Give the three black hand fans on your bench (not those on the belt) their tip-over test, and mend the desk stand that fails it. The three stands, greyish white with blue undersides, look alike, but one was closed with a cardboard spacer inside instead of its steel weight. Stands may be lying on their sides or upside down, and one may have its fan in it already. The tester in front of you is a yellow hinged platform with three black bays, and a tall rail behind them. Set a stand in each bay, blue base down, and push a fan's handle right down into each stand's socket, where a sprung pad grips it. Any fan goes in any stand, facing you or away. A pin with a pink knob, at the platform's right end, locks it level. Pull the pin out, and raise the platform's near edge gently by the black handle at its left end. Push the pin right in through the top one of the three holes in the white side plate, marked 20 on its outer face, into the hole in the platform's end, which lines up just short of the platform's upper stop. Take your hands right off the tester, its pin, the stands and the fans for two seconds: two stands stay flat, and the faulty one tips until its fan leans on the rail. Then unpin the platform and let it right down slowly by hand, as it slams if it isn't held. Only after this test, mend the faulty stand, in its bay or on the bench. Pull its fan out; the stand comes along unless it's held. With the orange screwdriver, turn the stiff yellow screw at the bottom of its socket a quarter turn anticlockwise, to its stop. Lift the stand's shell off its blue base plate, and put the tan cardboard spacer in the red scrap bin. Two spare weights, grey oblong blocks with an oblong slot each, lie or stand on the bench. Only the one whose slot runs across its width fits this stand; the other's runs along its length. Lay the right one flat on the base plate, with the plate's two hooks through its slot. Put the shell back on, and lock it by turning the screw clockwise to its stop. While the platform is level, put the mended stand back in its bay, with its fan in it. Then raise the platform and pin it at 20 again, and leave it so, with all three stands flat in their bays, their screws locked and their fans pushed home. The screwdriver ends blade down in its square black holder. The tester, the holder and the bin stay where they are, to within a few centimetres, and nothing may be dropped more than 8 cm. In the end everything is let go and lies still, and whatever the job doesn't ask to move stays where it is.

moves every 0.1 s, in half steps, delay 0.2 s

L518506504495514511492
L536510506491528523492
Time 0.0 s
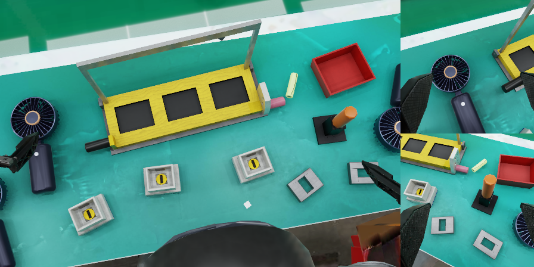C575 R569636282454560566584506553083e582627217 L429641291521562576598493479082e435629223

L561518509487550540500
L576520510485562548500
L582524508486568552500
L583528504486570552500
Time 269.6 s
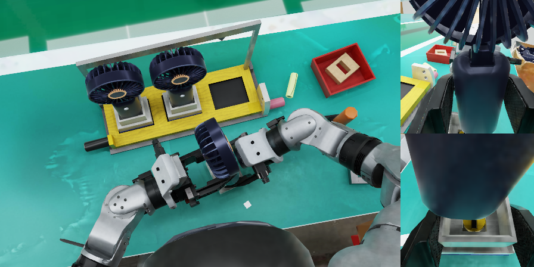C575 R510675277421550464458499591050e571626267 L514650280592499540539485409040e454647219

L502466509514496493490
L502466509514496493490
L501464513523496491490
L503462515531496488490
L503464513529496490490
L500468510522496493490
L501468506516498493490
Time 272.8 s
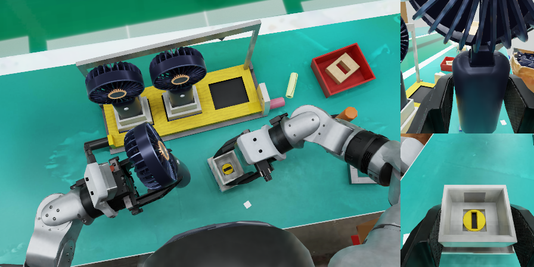C575 R511672278421550465459499591050e573623266 L493637276591493540539490408040e443638212

R490468526498546510490 L496472507513496497490
R493472550498570510490 L496472507513496497490
R490470563498580510490 L496472507513496495490
R495468581500586510490 L496472507513496495490
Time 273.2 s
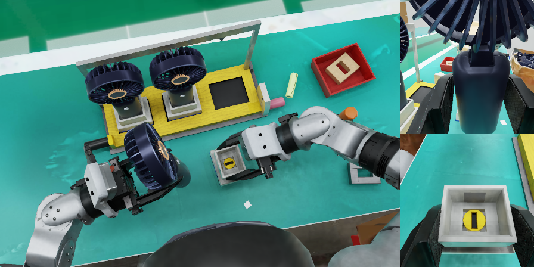C575 R511668281416550480476499597050e577620264 L493637276591493540539490408040e443638212

R497468587500586510490e516504473 L496472507513496495490
R501472590500586510490e507518479 L496472507513496497490
R503472597500588508490 L496472507513496497490
R499470598503588507490 L496472507513496495490
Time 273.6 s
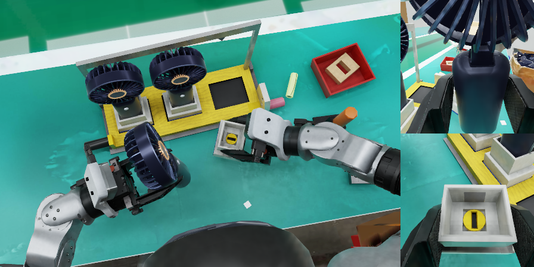C575 R512666295416549525528500596050e581618260 L493637276591493540539490409040e443638212

R500476594501588506490 L496472507513496495490
R500482584501586504490 L496472507513496495490
R500482582501588504490 L496472507513496497490
R505484562500578502490e433558518 L494472507513496497490
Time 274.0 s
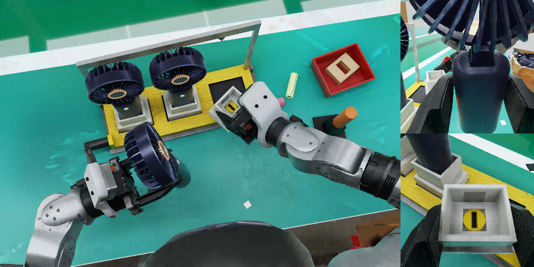C575 R513664311441549564574500567050e578624260 L493637276591493540539490409040e443638212

R514486548500568498490e436550513 L496472507513496495490
R516492530503542497490 L496470507513496495490
R507502516504518499490 L496472507513496495490
R502502511506506501490 L496472507513496495490
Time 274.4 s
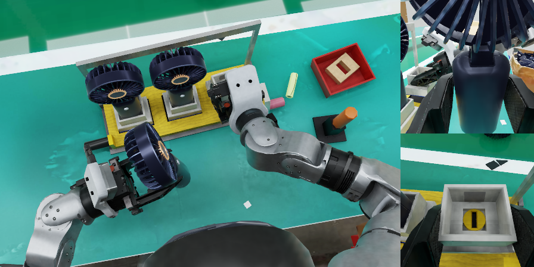C575 R513664320474551582595500530050e567633263 L493637276591493540539490409040e443638212

R494498507507500504490 L496472507513496497490
R491496504507500504490 L496472507513496497490
R489496502507498504490 L496472507513496497490
R489490502507498504490 L496472507515496495490
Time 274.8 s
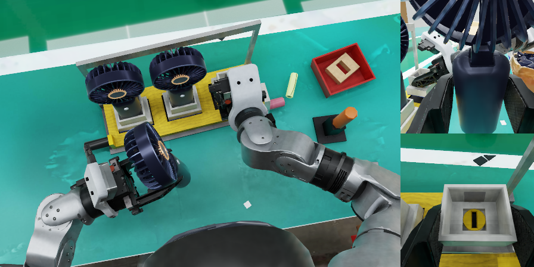C575 R515666322481552583597498524050e566635263 L493637276591493540539490409040e443638212

R489488504507498504490 L496472507515496495490
R489486504507498504490 L497476505511498496490
R489486504507498504490 L497480505509498498490
R489484502507498504490 L497482505509498498490
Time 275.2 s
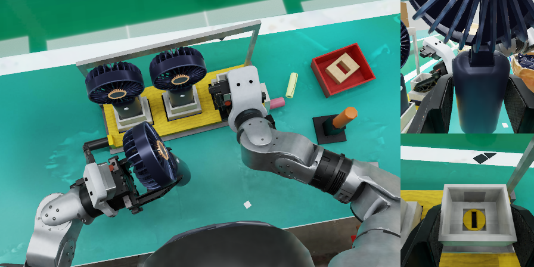C575 R515667322481552583597498524050e565635263 L493636276591491540539492408040e443638212

R489484502505498503490 L497482505509496498490
R489484502505498503490 L497482503509496498490
R487486501505498503490 L497482503509498498490
R487484501507498504490 L497482503509498498490
R487484501507498504490 L497482505509498498490
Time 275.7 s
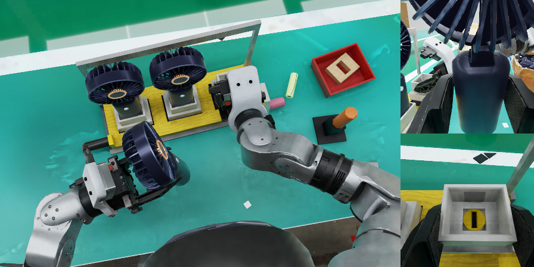C575 R515668322481552583597498524050e565635263 L493636276591491540540492409040e443638212

R487484501507498504490 L497482505509498498490
R487484503507498506490 L497484505509498498490
R487484503507498506490 L497484503509498498490
R489486502505498503490 L497484503507498497490
R492488500 L497484503507498497490
R492488500 L497484503507498497490
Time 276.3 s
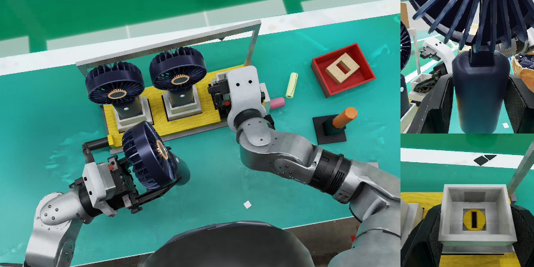C575 R515667322481551584597499523050e565635263 L493636276591491540539493408040e443638212

R492488500 L497482503509496498490
R491490502 L497484503509496498490
R491490502 L499486504509498498490
R493490503 L499488504507498497490
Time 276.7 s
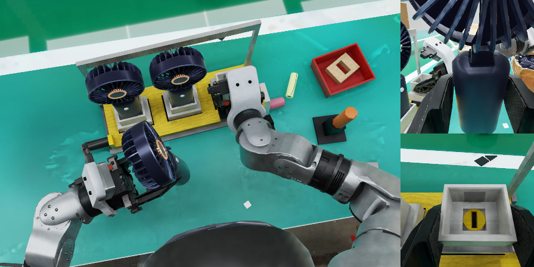C575 R515667322480551584597499524050e565635263 L493635277591491540540493408040e443638212

R493490503 L499490504505498497490
R494490501 L497490503
R493490503 L497490503
R493490503 L497490503
R494490501 L497492503
R493490503 L497492503
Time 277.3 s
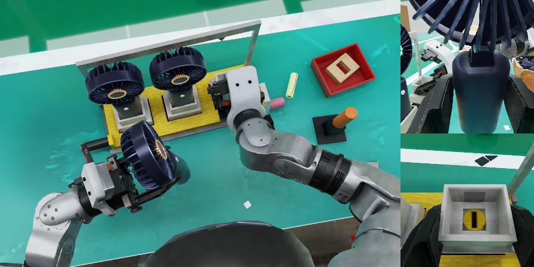C575 R515667322480551584597499524050e565635263 L493635277591490540540493408040e443638212

R493490503 L500492502
R493490503 L499492504
R494490501 L500492502
R493490503 L500492502
R494492501 L500492502
R494492501 L500492502
R494492501 L500492502
R494492501 L500492502
R494492501 L500494502
R494492501 L500494500
R494492501
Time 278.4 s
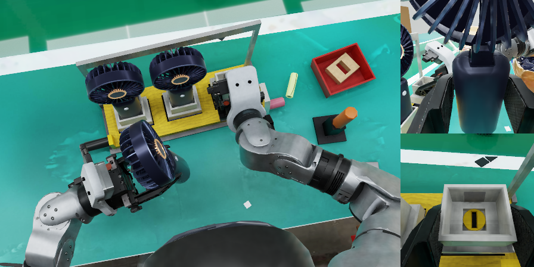C575 R515667322480550584597499524050e565635263 L493634277591489541540494409040e443638212

R496496501
R498496502
hold
hold
